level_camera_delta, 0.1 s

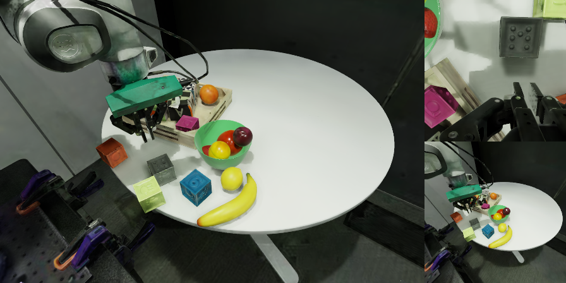R -179 381 422, 0 100 1, -87 1 -50, 15. Camera 489, -3 69 72, 100 4 0

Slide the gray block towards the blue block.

R499552496499500500501
